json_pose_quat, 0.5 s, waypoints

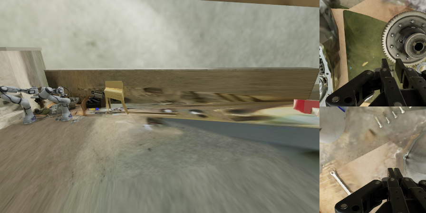R 211 -194 211, -19 0 -98, 54 84 -10, 5. L 331 283 214, 0 0 -100, -1 100 0, 17. Camera -2819 -1555 1229, 92 -17 -36, -19 -98 0
{"right": {"position": [0.211, -0.194, 0.211], "rotation": [0.089, -0.286, -0.954, 0.026], "gripper": 0.005}, "left": {"position": [0.331, 0.283, 0.214], "rotation": [0.002, 0.003, -1.000, 0.001], "gripper": 0.017}}

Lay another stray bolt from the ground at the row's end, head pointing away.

{"right": {"position": [0.176, -0.046, 0.156], "rotation": [0.066, -0.160, -0.985, 0.013], "gripper": 0.000}, "left": {"position": [0.330, 0.283, 0.215], "rotation": [0.003, 0.002, -1.000, 0.001]}}
